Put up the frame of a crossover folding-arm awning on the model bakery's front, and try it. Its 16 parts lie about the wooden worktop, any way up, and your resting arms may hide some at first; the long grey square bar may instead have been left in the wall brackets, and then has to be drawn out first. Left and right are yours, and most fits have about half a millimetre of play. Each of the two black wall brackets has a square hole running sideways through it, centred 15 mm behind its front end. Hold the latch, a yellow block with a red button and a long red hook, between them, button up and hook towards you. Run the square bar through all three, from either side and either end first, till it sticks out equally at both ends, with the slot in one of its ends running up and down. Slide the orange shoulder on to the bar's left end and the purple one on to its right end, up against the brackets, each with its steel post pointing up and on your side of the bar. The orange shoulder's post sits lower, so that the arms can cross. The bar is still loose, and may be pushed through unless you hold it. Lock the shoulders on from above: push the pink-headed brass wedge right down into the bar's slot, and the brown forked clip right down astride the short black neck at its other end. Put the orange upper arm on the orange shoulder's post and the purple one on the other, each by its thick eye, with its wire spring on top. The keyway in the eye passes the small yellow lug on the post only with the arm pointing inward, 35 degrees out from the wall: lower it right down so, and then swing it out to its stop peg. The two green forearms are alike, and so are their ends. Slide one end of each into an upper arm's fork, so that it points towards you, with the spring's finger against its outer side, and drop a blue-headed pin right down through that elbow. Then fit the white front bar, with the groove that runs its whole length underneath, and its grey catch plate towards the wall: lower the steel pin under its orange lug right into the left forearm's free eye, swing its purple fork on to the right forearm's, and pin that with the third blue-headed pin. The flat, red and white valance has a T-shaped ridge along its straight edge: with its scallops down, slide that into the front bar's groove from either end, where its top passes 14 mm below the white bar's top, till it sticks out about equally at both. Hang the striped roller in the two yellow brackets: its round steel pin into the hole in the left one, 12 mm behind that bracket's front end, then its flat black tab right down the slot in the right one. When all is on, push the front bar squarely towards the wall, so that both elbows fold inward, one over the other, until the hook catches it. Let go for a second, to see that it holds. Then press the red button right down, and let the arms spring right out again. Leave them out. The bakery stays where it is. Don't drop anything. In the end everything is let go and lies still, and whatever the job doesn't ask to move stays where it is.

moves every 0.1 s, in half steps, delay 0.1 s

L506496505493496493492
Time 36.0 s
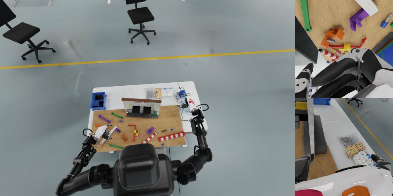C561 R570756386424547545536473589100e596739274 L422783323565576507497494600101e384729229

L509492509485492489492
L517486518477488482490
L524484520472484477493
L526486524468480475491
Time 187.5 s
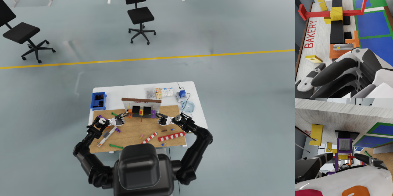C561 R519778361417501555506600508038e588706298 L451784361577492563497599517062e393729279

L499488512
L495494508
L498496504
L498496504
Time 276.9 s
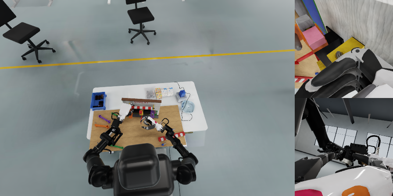C561 R489749328416460463471476593033e577759266 L469763370556570544522436573025e405747271

hold
L500502500500500504490
L500502500499500506490
hold
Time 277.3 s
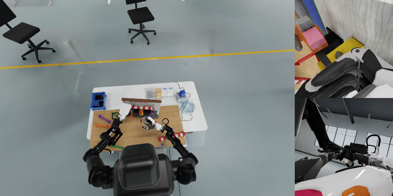C561 R489749328416460463471476593033e577759266 L469763370554571544524436573025e404747272

Le493492507
Le493492507
hold
hold
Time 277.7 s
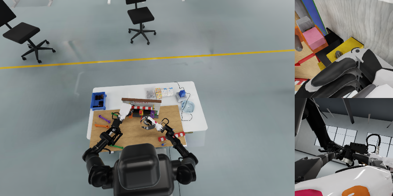C561 R489749328416460463471476593033e577759266 L469763370554572544525436573025e404746272

hold
R500506498501504492500 L500502500500500502514
R500512496501506484500 L500502500500500502507
R501542494500512472496 L500502500500500500511
R501568492501518462500 L500502500500500500509
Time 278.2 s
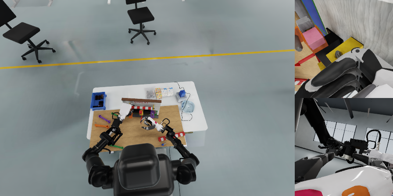C561 R488752328412468466472478594033e579759265 L469763370553572544525436573026e404746273

R499592488500520456500 L500502500500500500510
R499602486500522452500 L502500498500500500508
R497602488500522454500 L499494494500500500505
R495596488500520458500 L495488490
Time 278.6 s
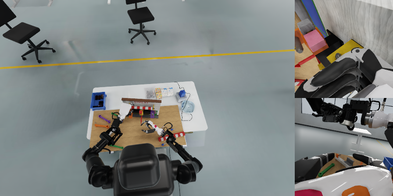C561 R489771326402500481482485597033e582759258 L468763370553572545525436573033e403745272

R489584487499518464500 L481478484e473482492
R485570487499514470500 L472470477e465478485
R479548490500510482500 L460472476498500504500
R474532494501506490500 L452482474495498506500
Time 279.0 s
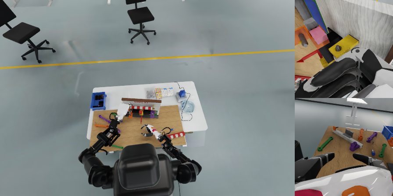C561 R487788325404526494490488599033e580761255 L464757367553572545525436573033e398742270

R484518495 L430506470491496511500
R494504497 L414526468485494515500
L404544470482492517500
L402550471482492519500
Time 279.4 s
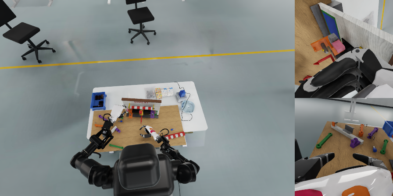C561 R485791324404529495491488599033e578762254 L452758362547578541527443577033e390737265

L402558473480492520496
L404558476480492518500
L402562477480492518500
L402562477480492520500
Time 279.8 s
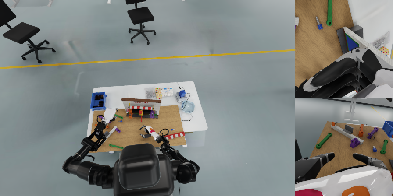C561 R485791324404529495492488599033e578762254 L431769357533589532529458586033e383729258

L404564478480492518500
L406564478480492518500
L408566478480490518500
Re505496508 L409564480482492519500
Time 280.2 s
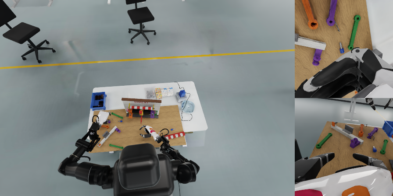C561 R485791324404529495492488599033e578762254 L412781353519596521529474592033e380725255

Re507496509 L411568480482492519500
L413568480482492517500
L427564486485494515500
L435564488485494513500
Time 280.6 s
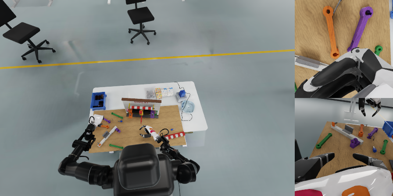C561 R484791324404529495492488599033e578762255 L394795349505599509526490596033e380725256

L453558492489494509500
L466554495491496507500
L486546497
L496536502
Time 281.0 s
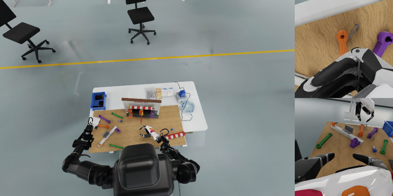C561 R485791324404529495492488599033e578761255 L384806347497600501523500597033e382728259

L502522500
L506508501
L506502503
L506502501
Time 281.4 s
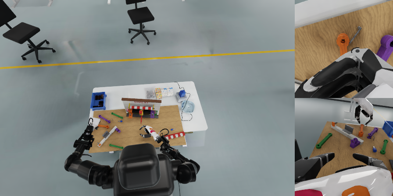C561 R485791324404529495492488599033e578761255 L383810347498600501523500597033e384730260

L504502500
L504502500
L504502500
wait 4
L500512500
L502524500
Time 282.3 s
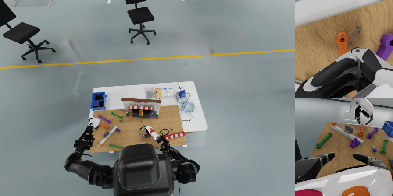C561 R484791324404529495492488599033e578761255 L383811347498600501523500597033e384731260

L504522500
L504520500
L502522500
L502524500
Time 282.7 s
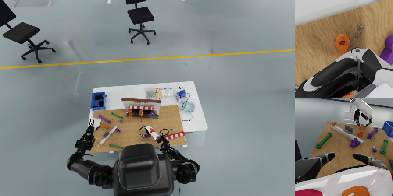C561 R484791324404529495492488599033e578761255 L383815347498600501523500597033e386733262

L502520502
L502516502
L502508500500498500490
L502502500500498500490
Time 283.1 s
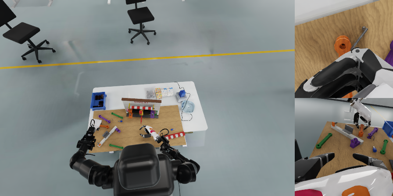C561 R484791324404529495492488599033e578761255 L383819347498600501523500597031e388735263

hold
hold
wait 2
L502500500500500500493
L500500500500500500493
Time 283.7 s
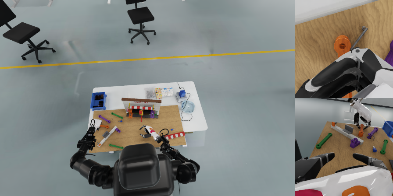C561 R484791324404529495492488599033e578761255 L384819347498600501522500597022e388736263

hold
hold
hold
hold
L500500500500500500485
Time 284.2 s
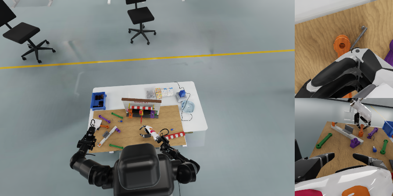C561 R484791324404529495492488599033e578761255 L384819347498600501522500597017e388736263

L500500500500500500485
L500500500500500500490
L500500500500500500490
L500500500500500500490
L500496500
L500490500
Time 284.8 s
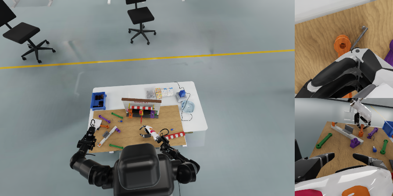C561 R484791324404529495492488599033e578761255 L384819347498600501523500597014e388735263

L498480500
L496472500
L496468500
L494468499
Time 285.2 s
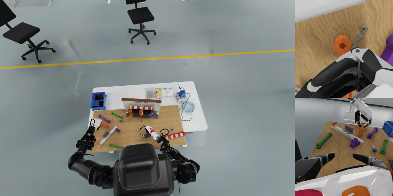C561 R484791324404529495492488599033e578761255 L385815347498600501523500597014e386734262

L494474499
L494486499
L496496500
hold
